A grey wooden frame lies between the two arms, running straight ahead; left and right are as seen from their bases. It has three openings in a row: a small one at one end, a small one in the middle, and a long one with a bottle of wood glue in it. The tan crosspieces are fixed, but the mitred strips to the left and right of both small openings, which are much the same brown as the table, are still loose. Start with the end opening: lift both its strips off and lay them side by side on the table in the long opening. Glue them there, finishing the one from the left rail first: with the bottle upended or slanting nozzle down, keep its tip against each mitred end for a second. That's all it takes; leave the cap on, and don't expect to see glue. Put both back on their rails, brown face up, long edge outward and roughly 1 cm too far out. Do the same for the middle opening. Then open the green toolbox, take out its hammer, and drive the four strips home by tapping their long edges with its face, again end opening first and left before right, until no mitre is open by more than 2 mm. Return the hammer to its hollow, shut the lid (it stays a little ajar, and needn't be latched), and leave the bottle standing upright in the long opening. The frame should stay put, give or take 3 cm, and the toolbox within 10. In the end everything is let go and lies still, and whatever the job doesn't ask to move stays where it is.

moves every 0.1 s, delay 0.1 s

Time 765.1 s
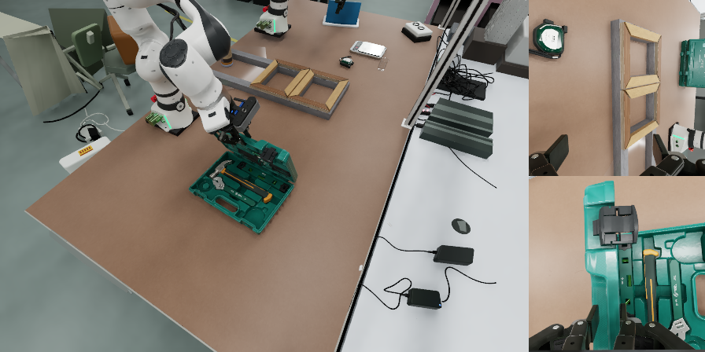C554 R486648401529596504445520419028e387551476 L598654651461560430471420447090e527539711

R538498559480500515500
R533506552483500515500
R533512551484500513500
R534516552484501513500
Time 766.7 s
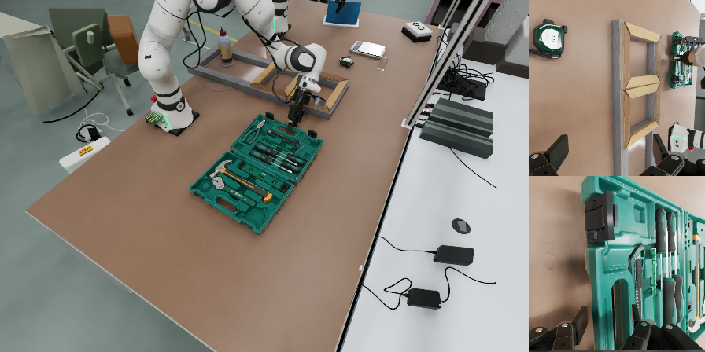C554 R526706462466570437461428442053e453580502 L598654651461560430471420447090e527539711

R502510498497500502500
R502510499497500502500
R506507508
R511503517
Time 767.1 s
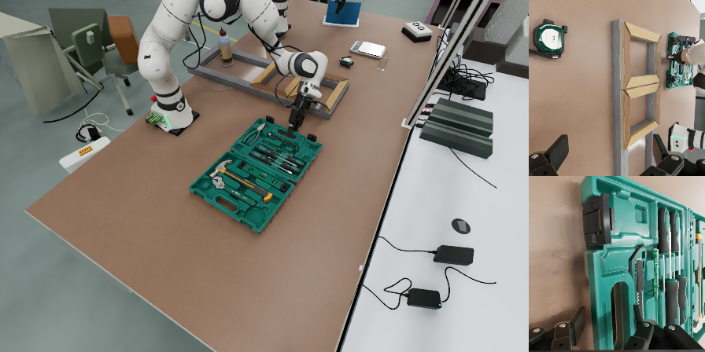C554 R527711462464567435462426445056e457586502 L598654651461560430471420447090e527539711

R507496514
R501497505
R498502497
hold
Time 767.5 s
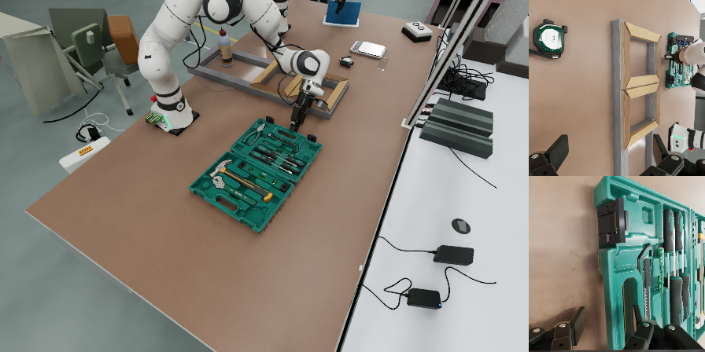C554 R529710465464567435461426445056e458588504 L598654651461560430471420447090e527539711

hold
hold
hold
hold
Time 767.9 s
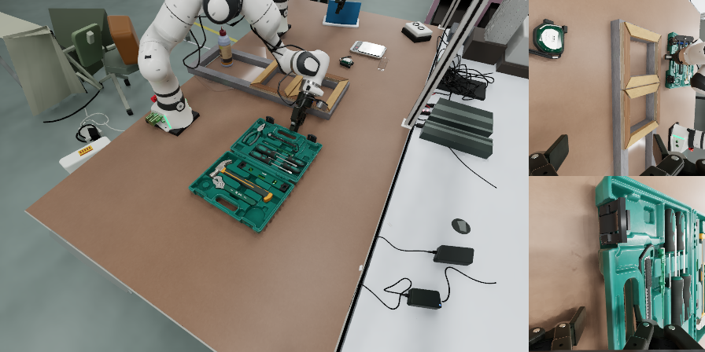C554 R529710466464567435462426445056e457587504 L598654651461560430471420447090e527539711

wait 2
R502485505
R505470510
R496452496502500501489
R485447478504501501489
R472468453511503498491
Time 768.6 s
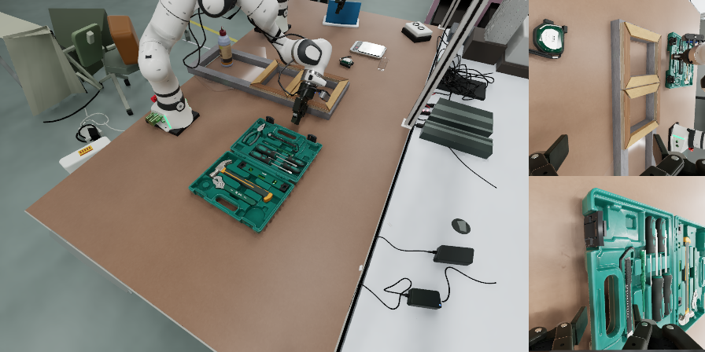C554 R528693463464568436463426444045e452579500 L598654651461560430471420447090e527539711

R468489444517503497500
R466505440519503497500
R468505443519504497500
R470501447519504496500
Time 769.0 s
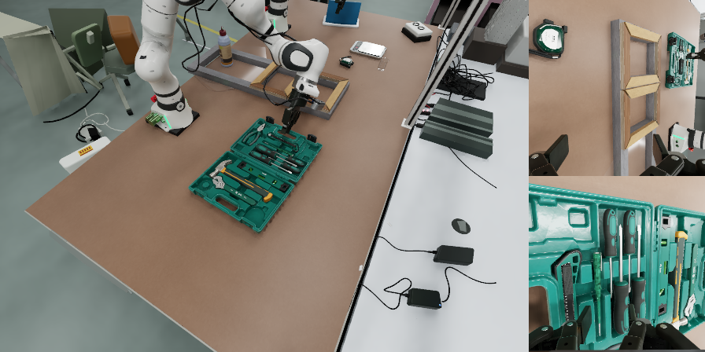C554 R514691438465583457456444429045e440567487 L598654651461560430471420447090e527539711

R469501446520504496500
R469502444520503496500
R470502445519503497500
R471501445519504497500
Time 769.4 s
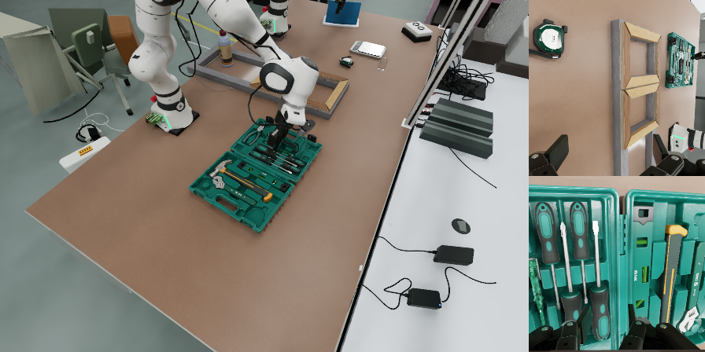C554 R500691414468593483450468420045e434565473 L598654651461560430471420447090e527539711

R472501445520504497500
R471507447519503497500
R471513451518503497500
R479523475511502498500
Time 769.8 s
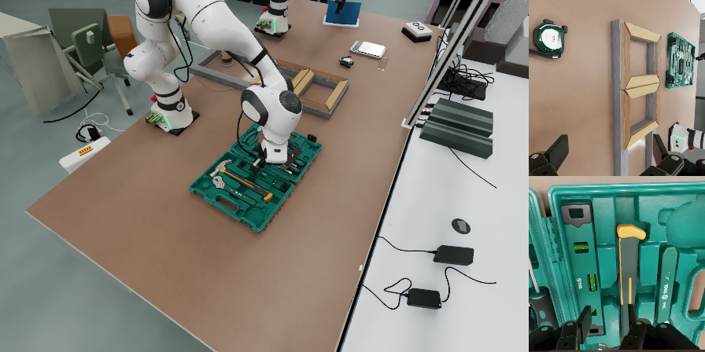C554 R485693392472595510445492417045e433570461 L598654651461560430471420447090e527539711

R487529494505501499500
R498518509
R501505505
R501496497
